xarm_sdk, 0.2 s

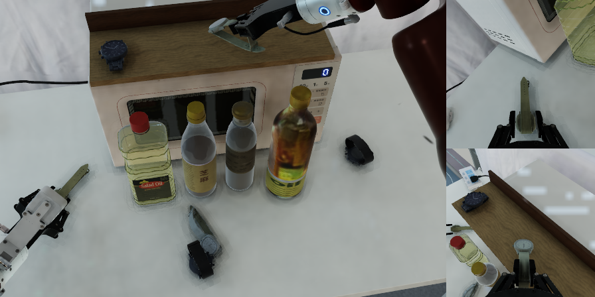R 697 -42 355, 57 52 -63, 69 -72 3, 15. L 630 318 47, 84 -37 -40, -54 -66 -52, 30. Camera 110 90 833, 59 -11 -80, -18 -98 0
right.set_servo_cartesian([696.6, -42.5, 354.5, 177.5, -50.8, 45.5])
right.set_gripper_position(172)
left.set_servo_cartesian([629.9, 318.0, 46.8, -127.5, -49.1, -83.7])
left.set_gripper_position(351)

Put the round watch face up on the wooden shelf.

right.set_servo_cartesian([712.2, -40.3, 358.4, 178.7, -50.1, 42.1])
right.set_gripper_position(0)
left.set_servo_cartesian([630.0, 318.0, 46.8, -127.5, -49.2, -83.6])
left.set_gripper_position(340)
